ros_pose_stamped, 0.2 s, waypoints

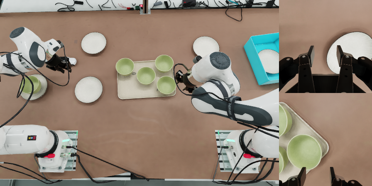R 287 -184 193, 14 14 -98, -70 -69 -20, 46. L 415 487 130, -3 -17 -99, 2 -99 17, 45. Camera -39 22 1038, 32 2 -95, 0 -100 -2
right_pose: {position: {x: 0.2867, y: -0.1843, z: 0.1929}, orientation: {x: -0.918, y: 0.385, z: -0.036, w: 0.091}}
right_gripper: {position: 0.0456}
left_pose: {position: {x: 0.4155, y: 0.4873, z: 0.1299}, orientation: {x: 0.996, y: 0.006, z: -0.014, w: 0.084}}
left_gripper: {position: 0.0451}

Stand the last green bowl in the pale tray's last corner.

right_pose: {position: {x: 0.2867, y: -0.1839, z: 0.1930}, orientation: {x: -0.918, y: 0.385, z: -0.040, w: 0.087}}
right_gripper: {position: 0.0451}
left_pose: {position: {x: 0.4046, y: 0.5649, z: 0.1387}, orientation: {x: 0.995, y: -0.003, z: 0.000, w: 0.097}}
left_gripper: {position: 0.0452}
